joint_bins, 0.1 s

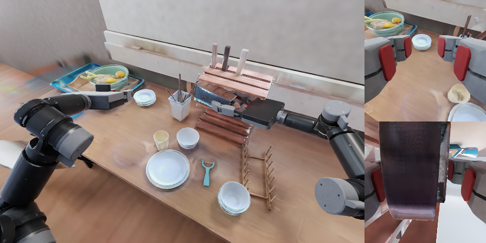R joints -48 93 -82 53 63 -53 -76, 733 -183 229, 68 70 -22, -72 70 0, 75. L joints -119 -102 136 -107 25 90 -37, 680 247 306, 86 -8 -51, -9 -100 0, 57. Torso joints 85. Base. Camera 78 -1 741, 71 0 -71, -1 -100 0

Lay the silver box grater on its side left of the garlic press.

128 128 128 128 127 128 129 214 128 128 128 128 128 128 128 142 128 128 128 128
